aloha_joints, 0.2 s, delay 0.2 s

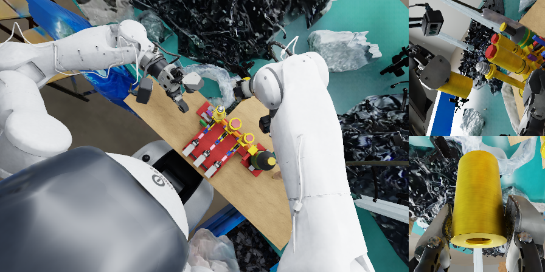R joints 51 -83 -41 -79 -134 16 -58, 460 14 382, 10 26 -96, -91 42 2, 50. L joints -118 27 123 -111 100 -23 54, 330 97 379, -1 -100 -2, -52 2 -85, 99. Camera 241 -31 985, 6 6 -100, 69 -73 0
[-2.065, 0.469, 2.155, -1.929, 1.738, -0.406, 0.940, 0.82, 0.895, -1.444, -0.721, -1.376, -2.340, 0.273, -1.007, 0.41]

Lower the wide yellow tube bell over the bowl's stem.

[-2.100, 0.464, 2.148, -1.931, 1.789, -0.390, 0.975, 0.84, 1.033, -1.428, -0.636, -1.498, -2.290, 0.099, -1.092, 0.07]
